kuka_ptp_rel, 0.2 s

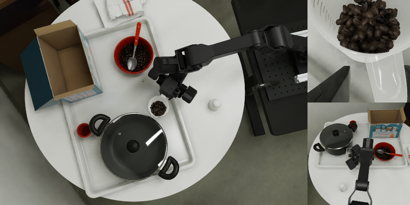R joints -3 143 120 -42 -23 -40, 579 36 79, 42 37 -83, 67 -74 0, 34. Camera 663 213 1138, -3 -15 -99, -97 23 -1

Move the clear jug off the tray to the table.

PTP_REL {A1 0.11, A2 0.00, A3 -0.08, A4 0.10, A5 0.05, A6 0.09}
GRIP(0.0)
